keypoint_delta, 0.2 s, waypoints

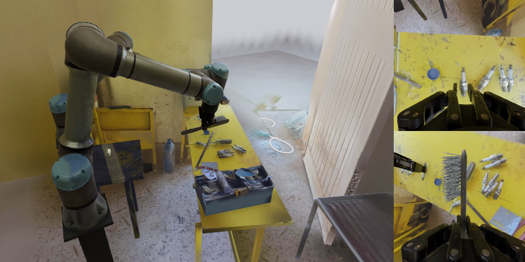R 34 589 1024, -17 97 19, 45 25 -85, 13. L 72 686 1270, 0 100 0, -14 0 99, 26. Camera 728, 0 51 86, 100 0 0

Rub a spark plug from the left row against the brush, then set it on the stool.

R501501500505503489493496511 L499523504500499495500499505
